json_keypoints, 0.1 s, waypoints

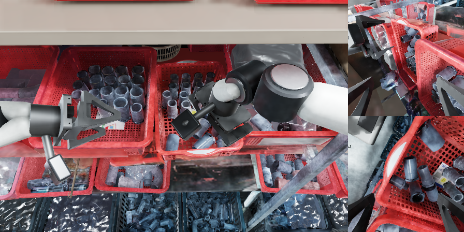R 440 -7 136, 7 5 -100, 84 53 9, 89. L 415 218 191, 25 -84 -48, 14 53 -84, 89. Camera 139 92 600, 58 -2 -81, -2 -100 1
{"right": {"points": [431.2, -13.4, 255.3, 394.3, -36.6, 130.9, 486.1, 21.8, 140.7]}, "left": {"points": [384.4, 318.9, 248.7, 422.2, 246.9, 145.0, 407.2, 189.6, 236.5]}}

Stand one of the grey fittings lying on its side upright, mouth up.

{"right": {"points": [429.3, -14.1, 252.3, 392.4, -36.8, 127.7, 483.8, 22.2, 137.8]}, "left": {"points": [392.4, 317.3, 252.3, 429.8, 244.3, 149.2, 414.5, 187.9, 241.2]}}
